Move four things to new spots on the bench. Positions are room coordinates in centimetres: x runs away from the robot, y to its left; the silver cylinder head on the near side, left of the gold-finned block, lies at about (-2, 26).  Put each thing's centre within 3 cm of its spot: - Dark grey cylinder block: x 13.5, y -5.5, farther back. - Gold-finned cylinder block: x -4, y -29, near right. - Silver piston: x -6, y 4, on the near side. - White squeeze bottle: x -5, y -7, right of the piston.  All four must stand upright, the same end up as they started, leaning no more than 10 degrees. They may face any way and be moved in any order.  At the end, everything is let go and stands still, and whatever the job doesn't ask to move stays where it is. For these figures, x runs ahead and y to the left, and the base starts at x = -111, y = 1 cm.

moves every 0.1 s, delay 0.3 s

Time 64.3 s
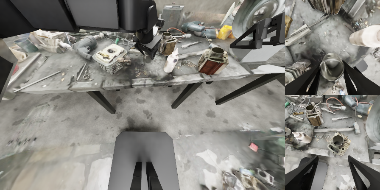C560 R589534326485577563597500524079e645509238 L508560344518596523576501436051e429495311

L505519491498503500490
L503519492
L502519493
L502519494
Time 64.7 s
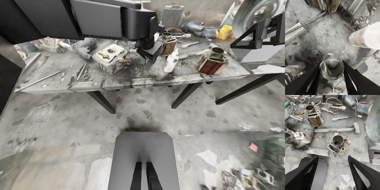C560 R589534326485577563597500524079e645509238 L510564343519595523576500436051e430498312

L502515495
L502515494
L502516494
L502518494
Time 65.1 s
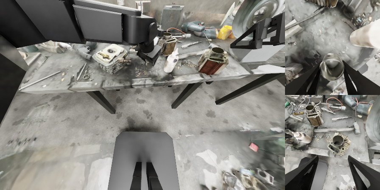C560 R589534326485577563597500524079e645509238 L510568342519595523576500435051e431500312

L502515494
L502511495
L503509496
L502509496
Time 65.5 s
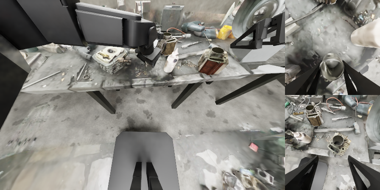C560 R589534326485577563597500524079e645509238 L510570342520595523576500435051e431502312

L502509496
L502509496
L502507496
L501504498
hold
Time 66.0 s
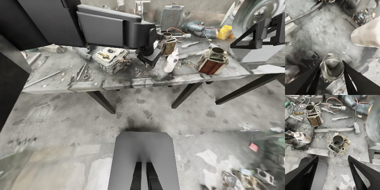C560 R589534326485577563597500524079e645509238 L510571341519596522576500435051e431502313

hold
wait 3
L500500500500500500520
L500500500500500500520
L500500500500500500514
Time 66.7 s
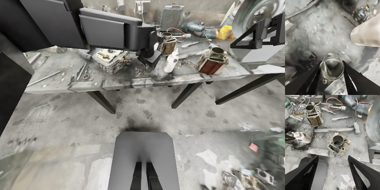C560 R589534326485577563597500524079e645509238 L511573341519596522575500434051e431503313

hold
hold
hold
hold
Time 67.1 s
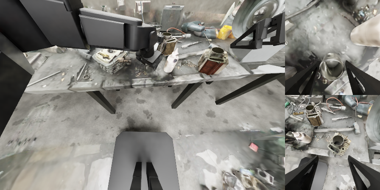C560 R589534326485577563597500524079e645509238 L511573341519596522575500434069e431503313

L499493499500500500507
L498486498500500500507
L496471496
L496458495
L492445492503500498500
L488444487
L488452482
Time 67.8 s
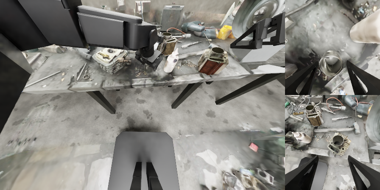C560 R589534326485577563597500524079e645509238 L510570339518596520575500434075e430501312

L489459482e482480487
L492470485e486486490
L495476490
L497482495
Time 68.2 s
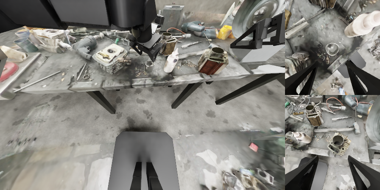C560 R589534326485577563597500524079e645509238 L505553334518596521576500435075e425492308

L499486498
L498490499
L498490499
L498490499
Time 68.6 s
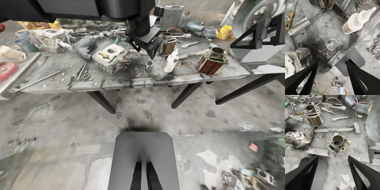C560 R589534326485577563597500524079e645509238 L504548331519596521575500434075e422489306

L499490499
L500492499
L500497499
hold
hold
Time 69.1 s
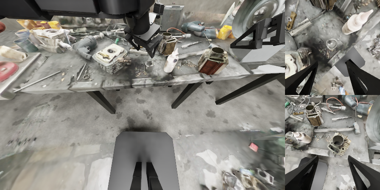C560 R589534326485577563597500524079e645509238 L503546331519596522575500434075e421488306

hold
hold
hold
hold
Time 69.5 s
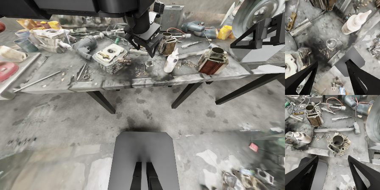C560 R589534326485577563597500524079e645509238 L503546331519596522575500434075e421488306

hold
hold
hold
hold
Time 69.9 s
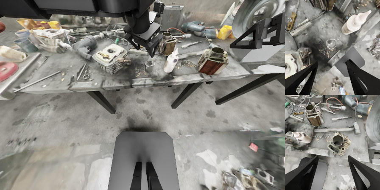C560 R589534326485577563597500524079e645509238 L503546331519596522575500434075e421488306

hold
hold
hold
hold
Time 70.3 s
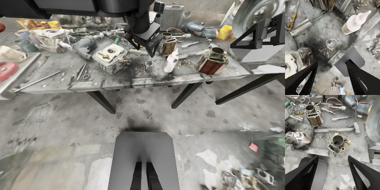C560 R589534326485577563597500524079e645509238 L503546331519596522575500434075e421488306

done
